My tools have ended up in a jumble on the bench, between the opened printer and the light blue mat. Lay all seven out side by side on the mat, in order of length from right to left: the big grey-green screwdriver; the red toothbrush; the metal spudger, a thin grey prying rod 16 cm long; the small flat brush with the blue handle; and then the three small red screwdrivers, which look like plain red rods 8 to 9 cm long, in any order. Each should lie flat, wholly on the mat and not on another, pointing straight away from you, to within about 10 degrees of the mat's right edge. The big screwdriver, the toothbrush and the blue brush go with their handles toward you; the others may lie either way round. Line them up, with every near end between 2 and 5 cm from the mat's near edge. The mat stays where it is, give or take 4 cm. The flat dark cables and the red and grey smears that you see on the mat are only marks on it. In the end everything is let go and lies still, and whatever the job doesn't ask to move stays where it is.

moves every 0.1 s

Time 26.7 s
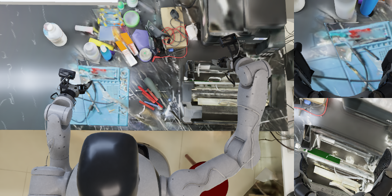C582 R586807346481584551594501534121e591778239 L416836326516562576598499480121e399826205

R496499501e500499501
R486495505501498500500e499498503
R470489509503495501500e499495505
R453484512505492501500e498493507
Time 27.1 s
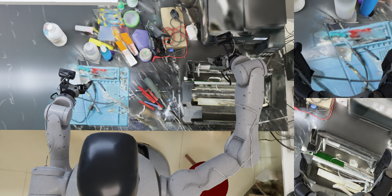C582 R578804348478583552592501538121e591776241 L416836326516562576598499480121e399826205

R441481511505490500500e497490510
R430480509505489501500e496487512
R422480504505488501500e496485512
R417483496504486500500e496482513
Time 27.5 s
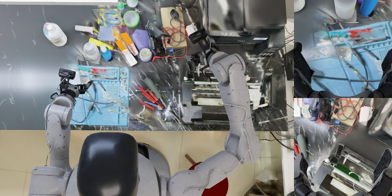C582 R549797350468579553585500552121e590771245 L416836326516562576598499480121e399826205

R415487488503486499500e495479512
R418493480502486499500e495477511
R422500471501486499500e496476510
R431507464499488497500e496475508
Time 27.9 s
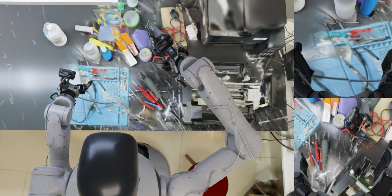C582 R516795341459578547575499567121e588762249 L416836326516562576598499480121e399826205

R441513459498490496500e495474507
R452518456497491496500e496473505
R464523454496493495500e496473502
R475524456495495495500e496475501
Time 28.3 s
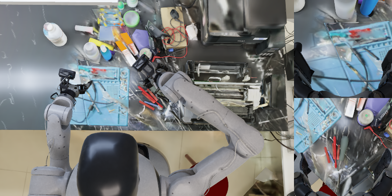C582 R498804323458582538567500574121e586752251 L416836326516562576598499480121e399826205

R484524458495496495500e496477500
R492523463496498494500e497478499
R498521467496499494500e497481498
R501517473497500496500e498485498
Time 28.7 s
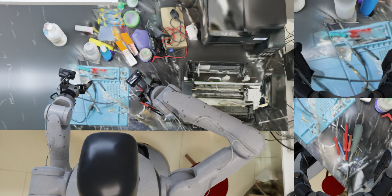C582 R495813308464587532566500575121e585744250 L416836326516562576598499480121e399826205

R502512481498500497500e499489498
R502507489e499493499
R500502496e499497500
R500501499
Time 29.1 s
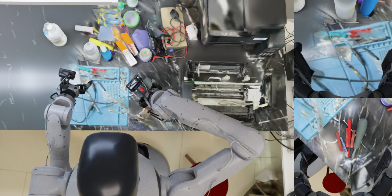C582 R495815304465589531566500575121e585742250 L416836326516562576598499480121e399826205

hold
hold
hold
R502512496498499497460 L489498500
R504525493496497493460 L479496501
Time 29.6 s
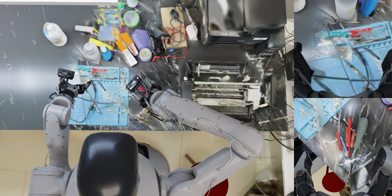C582 R496818304468590529565499576099e584742251 L413835326517562576598498480121e398825205

R505534491494496492460 L470495501
R505536490494496492460 L468494502
R506536489494496491460 L466495502
R505536489493496491460 L466494502
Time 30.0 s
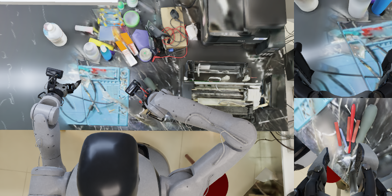C582 R498832300477595520561497580040e579743257 L401833327517562576598498479121e393825206

R505536490493496492471 L467494502
R506536490494495492484 L467494502
R506536489494495491495 L467495502
R505535489493496492500 L468495502
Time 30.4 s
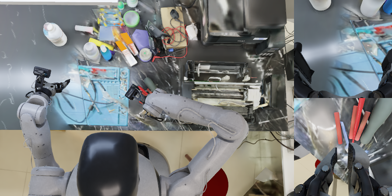C582 R500846296488599511555498583018e572746263 L388831327517562576598499480121e387823208

R503522493496497495500 L479496501e484495501
R503519495497498496500 L483496501e484494500
R503520495496498496500 L482498500
R504520493496497496500 L481498500
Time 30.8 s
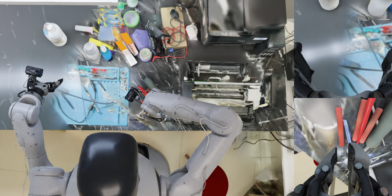C582 R501855294493600506553499585018e568749267 L381829328517562576598499480121e382821208

R503515495497498496500 L486498500
R502512496497498497500 L489498501
R501510497498498498500 L491498501
R502509497498499498500 L492498501
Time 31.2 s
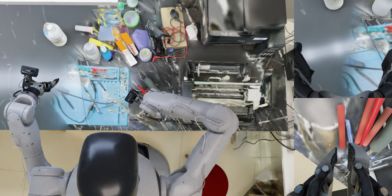C582 R502859293497600503550499586018e565751269 L377829328516562576598499480121e380820209

R502508497 L494499500e490495498
R501507497498499498500 L494499500e489495497
R501507498 L494501499
R501507498499499498500 L494500500
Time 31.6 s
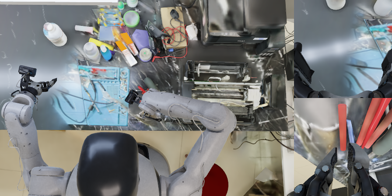C582 R502862292499600501550500587018e563753270 L375828328516562576598499480121e377819208

R501505498 L495500500
R500503499 L498500500
R501501500
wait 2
R501508499
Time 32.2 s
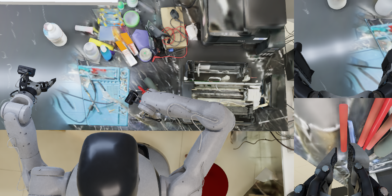C582 R503863292500600501549499587018e563754271 L374828328516563576598499480121e377819208

R502516499
R501516499
R500511499
R499505500499500500482
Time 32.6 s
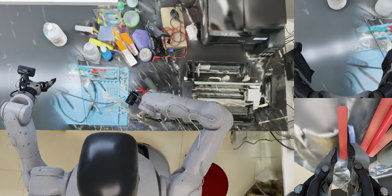C582 R503868292500600500549500587015e562756271 L374828328516563576598499480121e377819208

R499502500499500500482
R499501499500500500489
R500501499500500501489
R500500499500500501489
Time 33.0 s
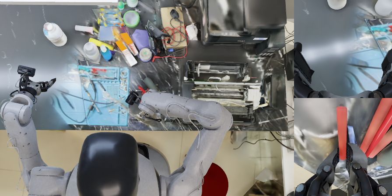C582 R503868292500600500549500587011e562756271 L374828328516562576598499480121e377819208

R500491499
R500482499
R499469502
R499462503
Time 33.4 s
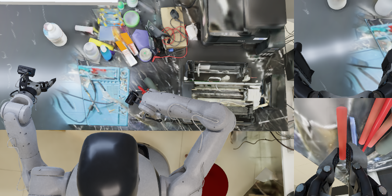C582 R503860291500600500549500587011e563752270 L374828328516563576598499480121e377819208

R499475503
R499491503
hold
hold
R488499499499504501490
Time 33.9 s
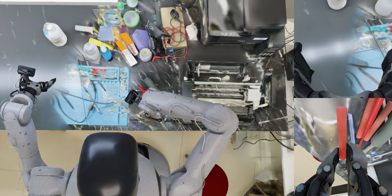C582 R502856292499600500551500586011e564750270 L374828328516563576598499480121e377819208

R476499498499509501490
R467500497500511502490
R464501495500512502490
R463501495500512502490
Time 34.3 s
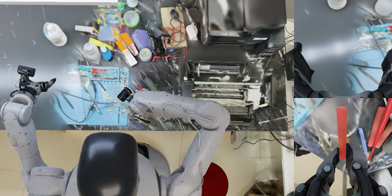C582 R490856291498600500565502576011e557754273 L374828328516563576598499480121e377819208

R462501495499511502490
R462501496499511503490
R463500496500512503490
R463500495499512502490
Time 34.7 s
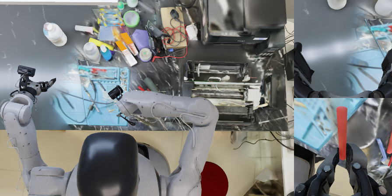C582 R476856289495600500578504562011e549759276 L374828328516563576598499480121e377819208

R462501495499512503490
R462501496499512503490
R463501494499512502490
R462500495499512502490
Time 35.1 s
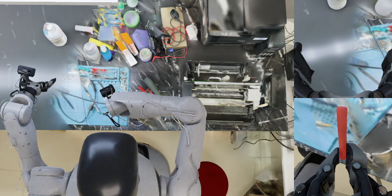C582 R462857288493600500589507546011e540765278 L374828328516563576598499480121e377819208

R462500494498511503490e473510502
R463500495498512503490e469497502
R464500496499512502490
R465500498500512501490
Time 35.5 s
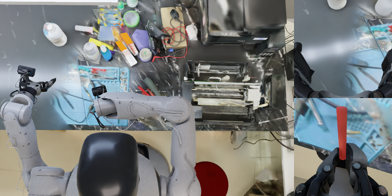C582 R447857285488599498595512528011e527766278 L374828328516563576598499480121e377819208

R466500498500511501490e462484498
R467500499501511501490
R466500499500511501490
R466503497499511501490e466498493
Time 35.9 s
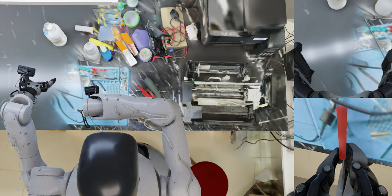C582 R433857284486599498598515510011e514763277 L374828328516563576598499480121e377819208

R469505497499510501490e469500492
R479503499500506500490
R487508499500504500490
R491513498500503501490
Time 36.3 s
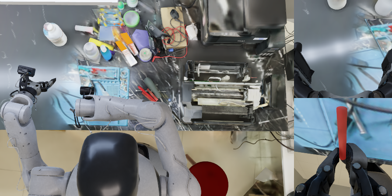C582 R426859284485599499599515501011e506764275 L374828328516563576598499480121e377819208

R493514497500502501490e486497495
R495512498499502500490e485493495
R498507504
R498506502
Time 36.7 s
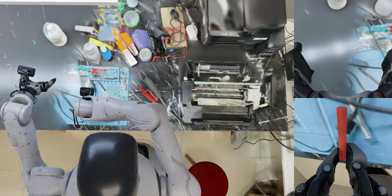C582 R424864283484599499599516498011e502764273 L374828328516563576598499480121e377819208

R498507499
R499507499
R499507499e494498498
R500507499e494497498
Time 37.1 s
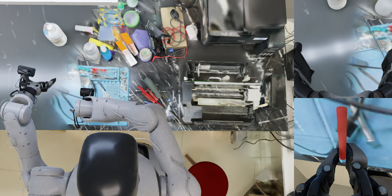C582 R423866283484599498599516498011e501764272 L374828328516563576598499480121e377819208

R501504501
R500501501501500500514
R499500501501500500507
hold
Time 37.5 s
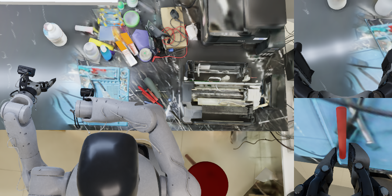C582 R424867283484599499599516498019e500764272 L374828328516563576598499480121e377819208

hold
hold
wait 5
R500480500
R500459500
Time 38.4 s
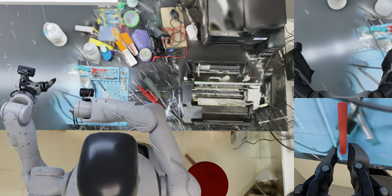C582 R423862282485599499599515498018e501761273 L374828328516563576598499480121e377819208

R511457508501496500500
R522466514501493499500
R530482518501491498500e514466502
R531493518502490498500e512472500
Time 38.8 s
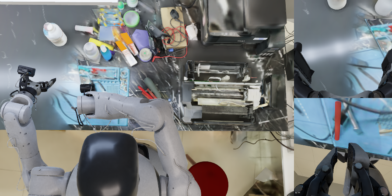C582 R431851287486599498598514510018e506748274 L374828328516563576598499480121e377819208

R537499519503490497500
R535499517502490498500
R535500517501490497500
R534499517501489497500
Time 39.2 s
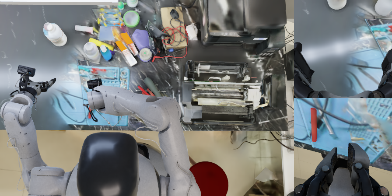C582 R445851293489599499596511527018e512742274 L374828328516563576598499480121e377819208

R534499517501489497500
R535499517501490497500
R535500517501490498500e520496503
R534500516501490498500e522498503
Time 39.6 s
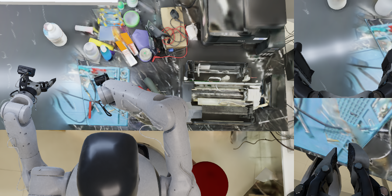C582 R458851300493600500590507543018e517738275 L374828328516563576598499480121e377819208

R533500514500491498500
R533500514500490498500
R534500516500490497500
R535500516500490497500
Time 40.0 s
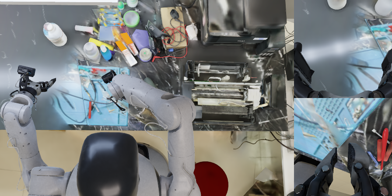C582 R471851306496600499582504558018e523736275 L374828328516563576598499480121e377819208

R534501517500490498500
R533502516500491498500
R521502510500495498500
R517503508500496498500
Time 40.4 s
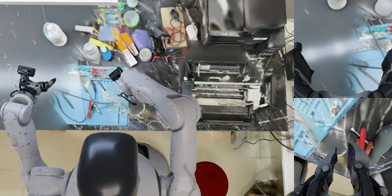C582 R481852311499600499574502567018e526736275 L374828328516563576598499480121e377819208

R517505508500495499500
R519506507500496499500
R514505505500497499500
R511505504500497499500
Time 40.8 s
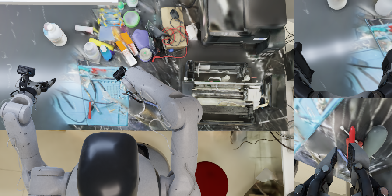C582 R487854314500600499570500572018e528736275 L374828328516563576598499480121e377819208

R509505504
R508505503500498500500e507506502
R506504502
R505504501499499500500
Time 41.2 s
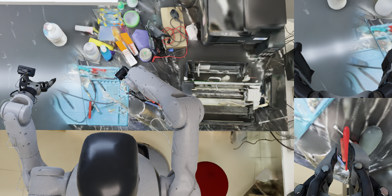C582 R489855316501600500567500574018e530738276 L374828328516563576598499480121e377819208

R505504501
R506504502499498500500
R505503501
R504502500
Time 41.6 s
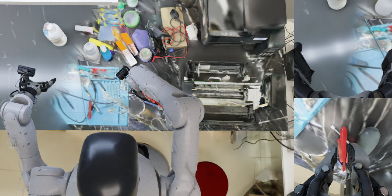C582 R491856316500600499566500575018e530739276 L374828328516563576598499480121e377819208

R502501499
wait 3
R501510499
R501519498
R500524498
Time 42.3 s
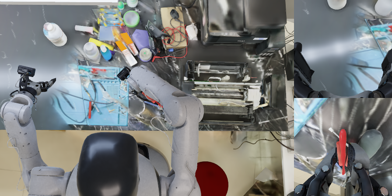C582 R492861316500600498566501575018e530742277 L374828328516563576598499480121e377819208

R499524499
R499518500
R499512500
R499506500501500499482
